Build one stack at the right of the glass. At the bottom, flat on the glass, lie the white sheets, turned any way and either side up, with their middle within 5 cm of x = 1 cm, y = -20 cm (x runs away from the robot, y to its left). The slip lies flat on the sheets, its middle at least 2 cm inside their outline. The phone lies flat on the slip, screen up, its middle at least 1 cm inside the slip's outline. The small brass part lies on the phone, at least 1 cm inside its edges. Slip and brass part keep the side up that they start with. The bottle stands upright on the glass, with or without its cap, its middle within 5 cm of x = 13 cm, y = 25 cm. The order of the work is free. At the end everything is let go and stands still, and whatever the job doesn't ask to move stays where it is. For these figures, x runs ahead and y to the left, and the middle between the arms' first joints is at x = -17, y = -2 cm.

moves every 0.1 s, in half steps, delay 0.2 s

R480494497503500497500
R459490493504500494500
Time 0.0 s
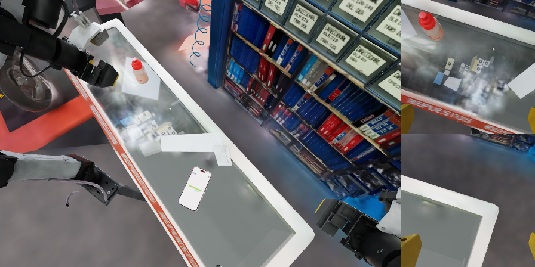C566 R578607246523589539585501447094 L433606342529587539582498443094

R431506503501498497500
R414522514498500501500
R400548524491502505500
R396562530488506508500
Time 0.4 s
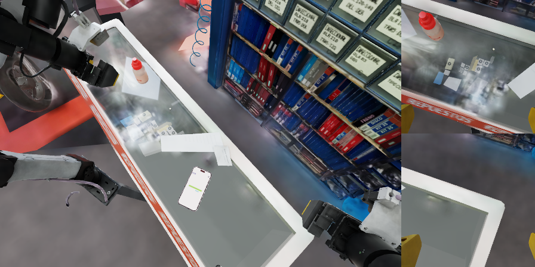C566 R567609247520590539588501452094 L433606342529587539582498443094

R392578538480510509500
R393586544475514509500
R391584547477514508500
R390580543479516507500
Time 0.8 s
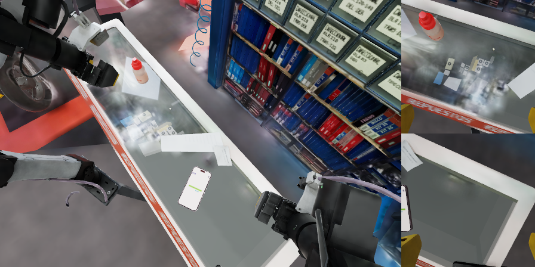C566 R546623253512595527591501458094 L433606342529587539582498443094

R386570538485514505500
R382568537487514507500
R376558546490512508500
R371548554493510511500
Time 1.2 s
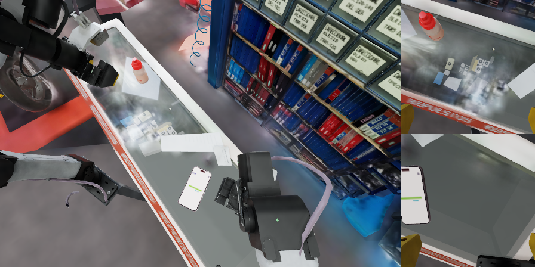C566 R525636260507599514591499459094 L433606342529587539582498443094

R369552555492510513500
R366554558493508517500
R396576535490506514500
R422594515486506509500
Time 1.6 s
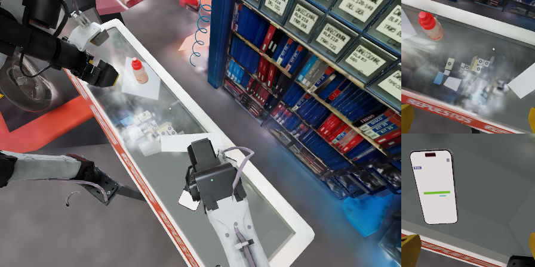C566 R505649266504600504591498459094 L433606342529587539582498443094

R458578502491506505500
R480566492492504503500
R489534493
R489514500
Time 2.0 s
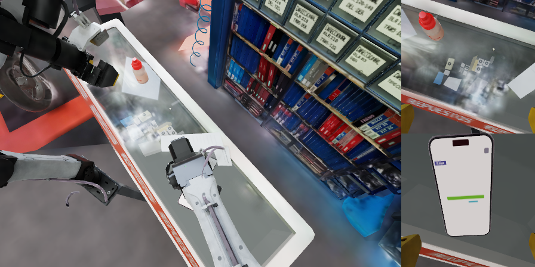C566 R497663268501600499590499457094 L433606342529587539582498443094

R490506501
R490504501
R490504501
R490504501
R492504501
R494502500
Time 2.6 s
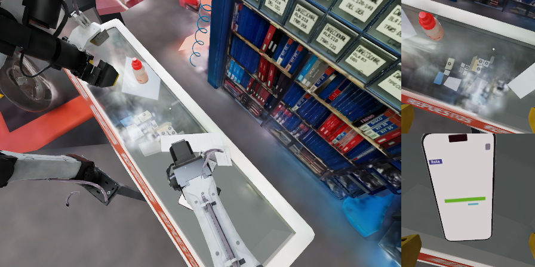C566 R497664268500600499590499457094 L433606342529587539582498443094

hold
hold
hold
hold
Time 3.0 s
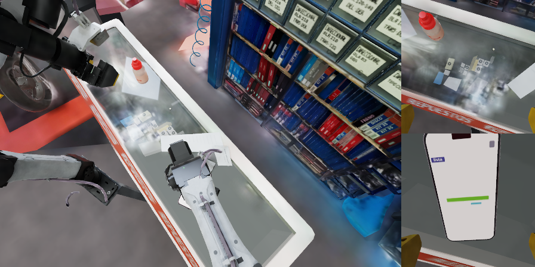C566 R496665268500600498590499457094 L433606342529587539582498443094

R508514510
R514526521
R516544520497496499500
R516554516497492499500
R513554508497490499500
R513548502497492497500
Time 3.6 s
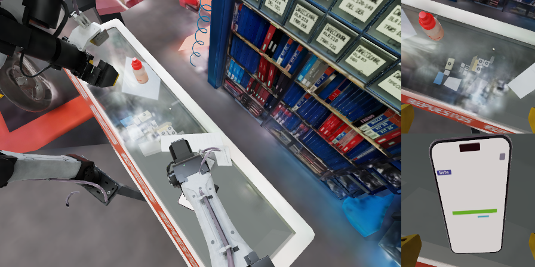C566 R496671272499600500590501457094 L433606342529587539582498443094

R513538500497494497500
R513532500
R505524496497494499500
R499520492497492499500
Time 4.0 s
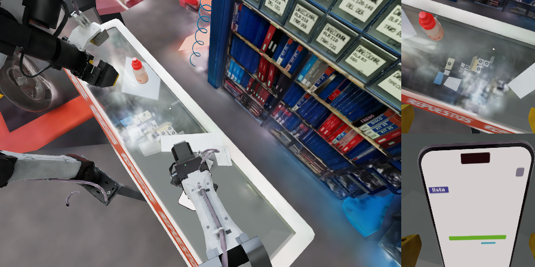C566 R496678272500600499591500460094 L433606342529587539582498443094

R500512494497494499500
R502506495
R502504495
R502502495
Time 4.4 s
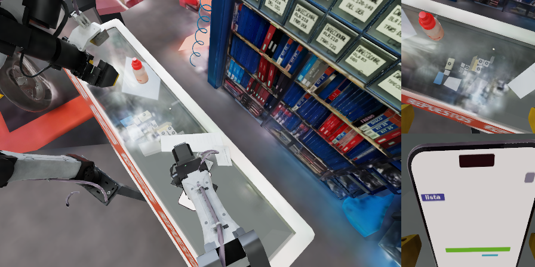C566 R496680272500600499592500460094 L433606342529587539582498443094

R502504495
R502504495
R502502495
R502502495
R502502495
R502502495
R501500496
R502500495500498500464
R502500495500498500464
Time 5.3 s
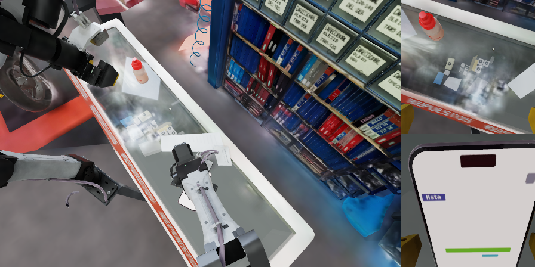C566 R496680272500600499592500461094 L433606342529587539582498443094

R503500497499498498482
R505500496499500498484
R505500496499500498484
R505500496499500498484
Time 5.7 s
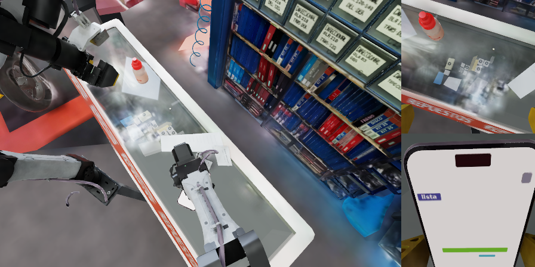C566 R495680272499600499592500462075 L433606342529587539582498443094

R499462509507500502490 L511494483504496499500
R493424522515500505490 L520490467505494496500
R493400522515502505490 L556522461494486500500
R490378531520506508490 L585552464485476505500
R515370514520522508490 L609574460477466508500
R544370487517538505490 L614580458477456508500
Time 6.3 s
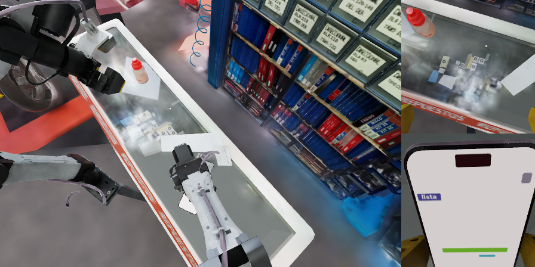C566 R497674269501600495593497462075 L442609335529589535582497442094

R583396464515552505490 L620560456482450502494
R612428456517560505490 L626542455486448496494
R627464447514564504490 L626544454487448498495
R629480444513562502490 L624546450485448501500
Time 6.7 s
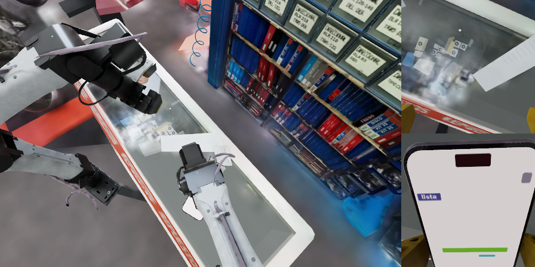C566 R508660262499600499584500446075 L463624325516596524589496455089

R628486436509560501490 L626552447484450502500
R628488431508558499490 L629556444484452502500
R627488432508556499490 L632558441483454500500
R627490434508552497490 L633558438480456498500
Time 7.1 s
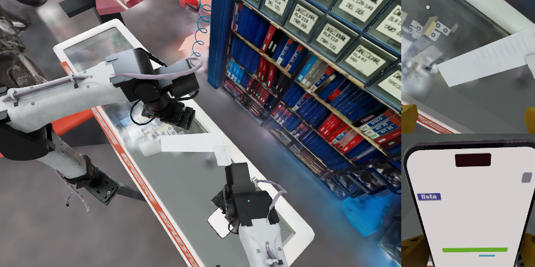C566 R531660248499600499561500421075 L485635315507598517596498473087

R631490439511548496490 L632564436477456500494
R634490442511546494490 L632568434477458500494
R633488451508540493490 L617578446478464499500
R631488462506534494490 L601584460480468498500
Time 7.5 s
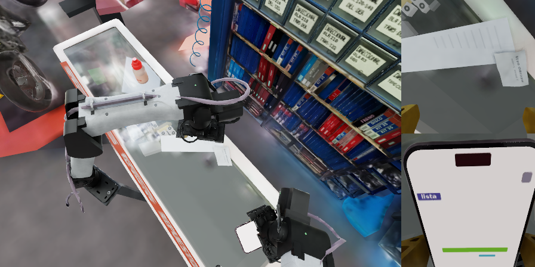C566 R552661235499600500531500405075 L507647306501600509600500492082

R605488474504524494490 L571568479485478495500
R586480486506516492490 L554550491490486491500
R552480498507508491490 L527530493494492496500
R530488502506504494490 L510522492496496501500
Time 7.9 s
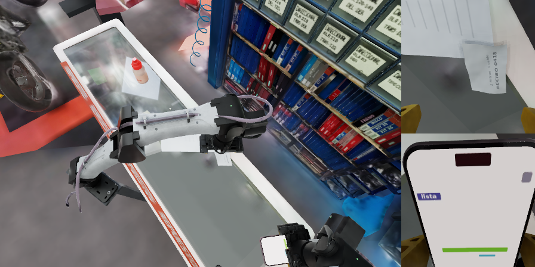C566 R566664226495600497513498401075 L519662302498600501600502505082

R519488506504502494490 L504516494
R520488508504502494490 L504510494
R518486509506504494490 L506506494
R518486509506504494490 L504506494
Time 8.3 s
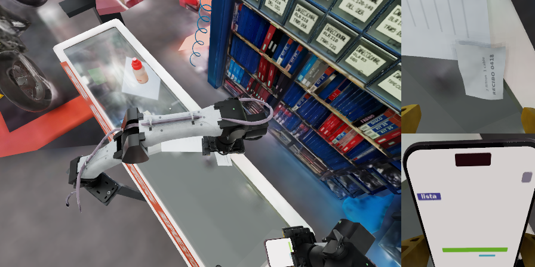C566 R568664225495600497513498401075 L519663302498600501600502506082

R518486509506504492490 L506506494
R518486509506504492490 L504506494
R517486507504504494490 L504506494
R515486507504504494490 L505504496
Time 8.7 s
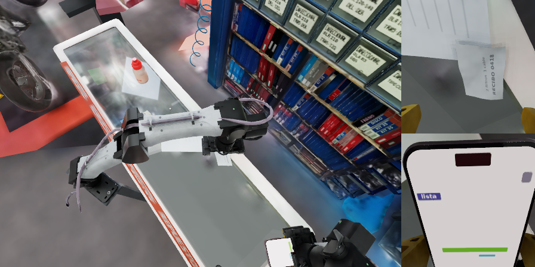C566 R568664225496600498513498401075 L519664302497600501600503507082

R513486508504502494490 L505500496
R512486509504502494490 L506498498
R509488507502502495490 L504496499
R506492504 L502496499
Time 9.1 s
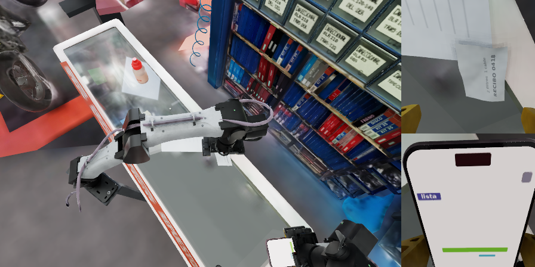C566 R569664226497600499512499401075 L520665301497600500600503507082

R503496501
hold
hold
hold
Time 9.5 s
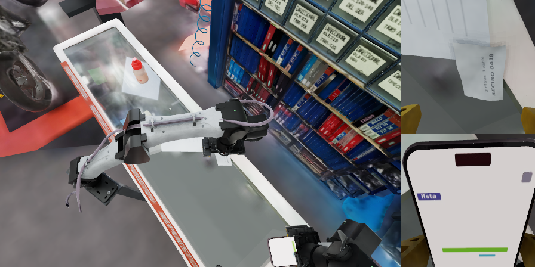C566 R570663226498600500511500401075 L520665301497600500600503507082

hold
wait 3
L503510501499498498500
L504520501499496498500
L500536500499492503500
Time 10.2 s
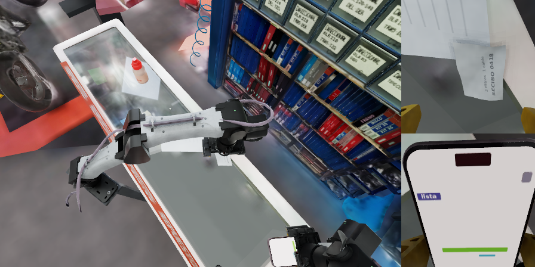C566 R570663226499600499511500401075 L521665301499600500600501507082

L500544500499490504500
L501550502499488504500
L498558501499488504500
L491562499498492507500
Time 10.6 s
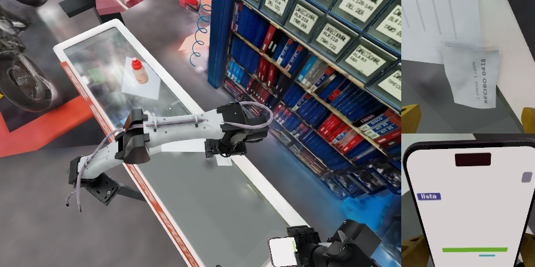C566 R570663226499600499511500401075 L523669302501600501599499511082

L487560498497496510500
L489548498499498509500
L491544499499498509500
L489542500499500509500
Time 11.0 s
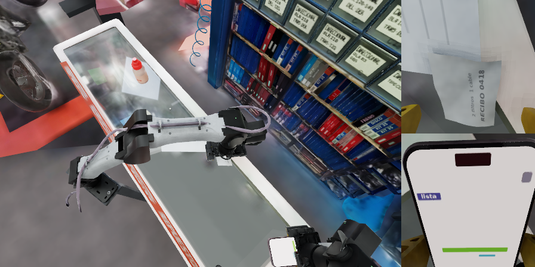C566 R570663226499600499511500401075 L524675302502600501599498514082

L489542498498500507500
L489534498498500507500
L487526498499500509500
L489520498498500507500
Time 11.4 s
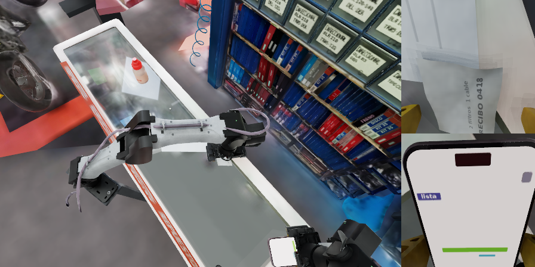C566 R570663226499600499511500401075 L524679302501600501599499514082

L489520500498500507500
L489518500498500507500
L489518500498500507500
L494516500
L494508500
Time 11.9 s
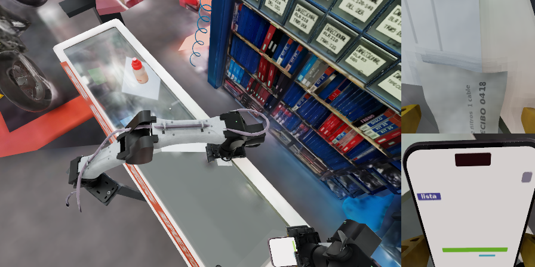C566 R570663226499600499511500401075 L524680302500600500599500514082

L496506499
L496506499
L496506499
L496506499
L496506499
L496506499
L496506499
L496506499
L496502499
L496500499
L496500501501500502495
L496500501501500502495
L498500501500500500495
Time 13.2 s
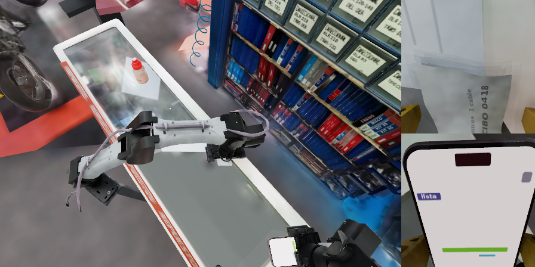C566 R570663226499600499511500401075 L524680302499600500599500514080

L498500501500500500495
L496500501501500502495
L496500501501500502495
L496500501501500502495
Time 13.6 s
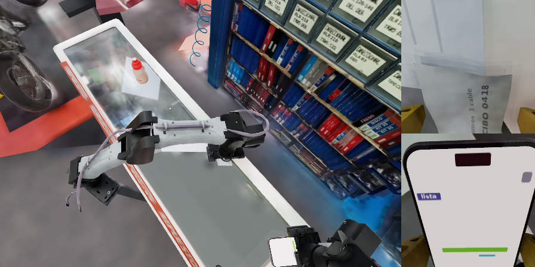C566 R570663226499600499511500401075 L523680302499600500599501514072

L498500501500500500495
L498500501500500500495
L498502501500500500495
L498500501500500500495
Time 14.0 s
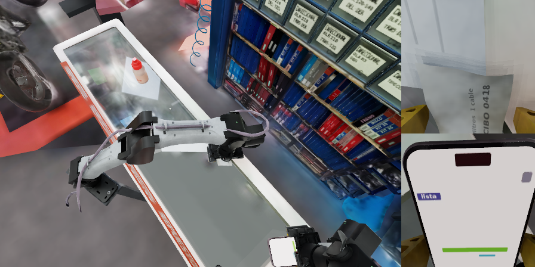C566 R570663226499600499511500401075 L523680302499600500599501514067

L498500501501500502495
L496500501501500502495
L498500501500500500495
L500500500500500500495
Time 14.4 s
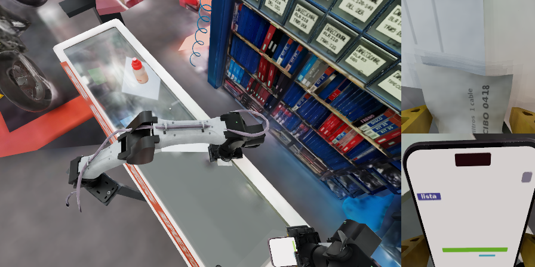C566 R570663226499600499511500401075 L523680301499600500599501514060

L500500500500500500495
L498500501500500500495
L498500501500500500495
L498502501500500500495
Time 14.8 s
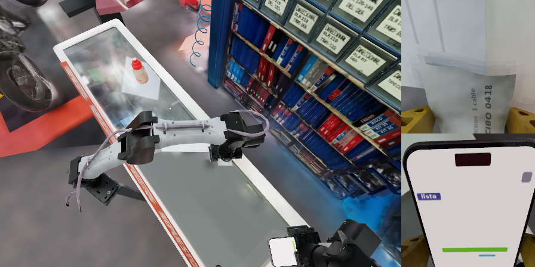C566 R570663226499600499511500401075 L523680301499600500599501514056

L505454502502500493508
L514408504503500484500
L505386502505506483500
L513364506505512477500
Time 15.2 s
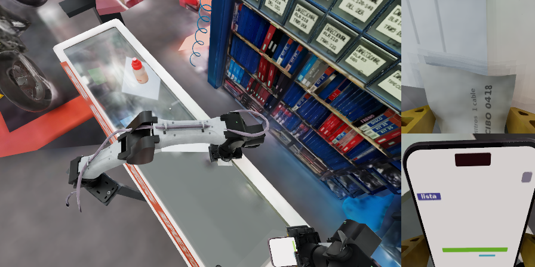C566 R570663226499600499511500401075 L521680301495600499599505514056

L496364512505546477500
L485368518504576475500
L461382527505600477500
L448398538505610479500
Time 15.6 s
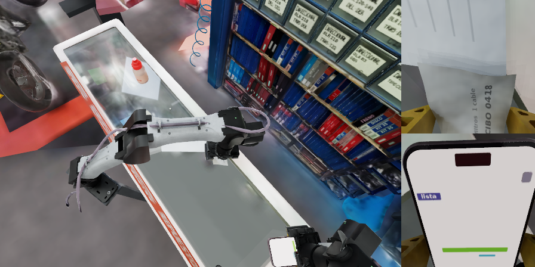C566 R570663226499600499511500401075 L517670300494600499600506498056

L442414546506616481500
L441422548506620481500
L440428547506622481500
L440432547509624482500
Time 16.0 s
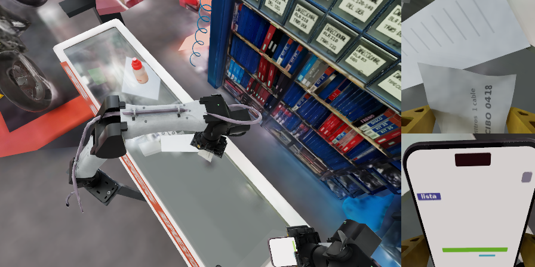C566 R570663226499600499511500401075 L504663305494600498585504448056

L440440547508624480500
L438448547508624480500
L448472546509614482500
L461494539509604482500
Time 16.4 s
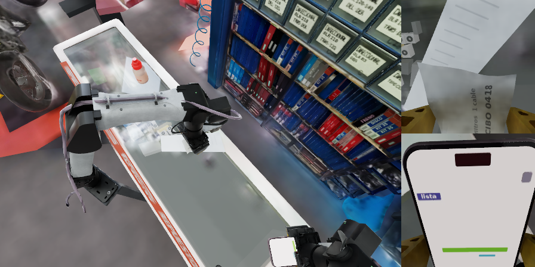C566 R570663226499600499511500401075 L490661311495600498543500410056

L481524526507574489500
L493542515502546495500
L507518513504524494500
L511502513504512494500
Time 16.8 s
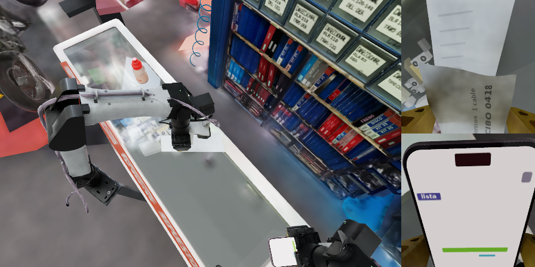C566 R570663226499600499511500401075 L483668314495600498504498400056

L514488516506506492500
L516482516505502490500
L516482516505502490500
L516482516505500490500
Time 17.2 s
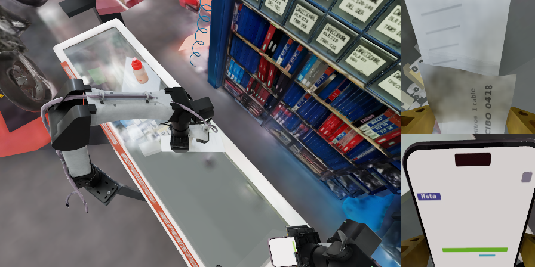C566 R570663226499600499511500401075 L483671314494600497499497400056

L514482516505500490500
L513482512506500492500
L512482509504500492500
L510482505504500494500
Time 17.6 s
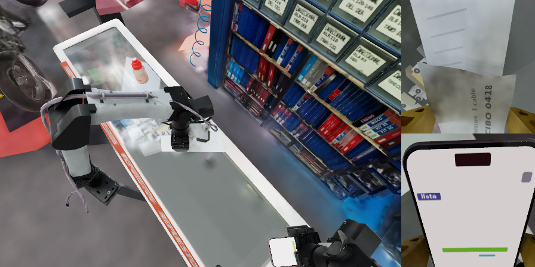C566 R570663226499600499511500401075 L483671316495600498499498400056

L510484505504500494500
L508484506504500494500
L505486502
L504490501
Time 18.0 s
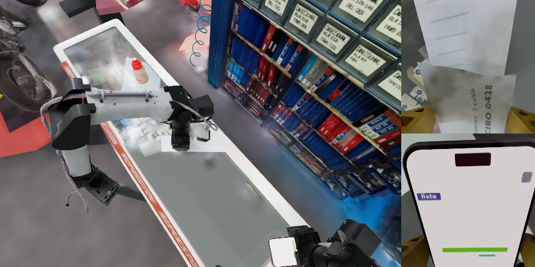C566 R570663226499600499511500401075 L484670316497600498499498400056

L503494501
hold
hold
hold
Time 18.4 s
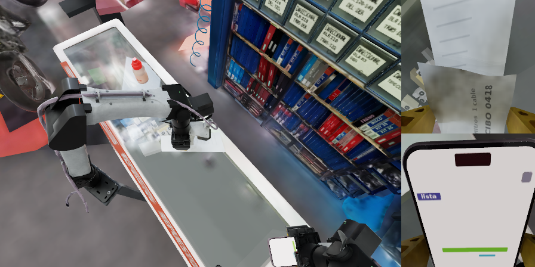C566 R570663226499600499511500401075 L485669316498600499499499400056

L497514499498498501500
L494526500498496501500
L489538498499494503500
L478550493496494508500
L474552492495494510500
L476550492495494510500
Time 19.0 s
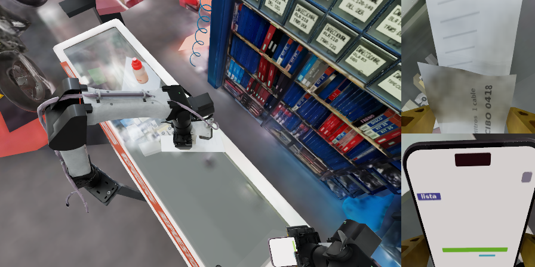C566 R570663226499600499511500401075 L487671317502600501499501400056

L476550492495494510500
L473550490493496511500
L473544490494496513500
L473540490494496513500
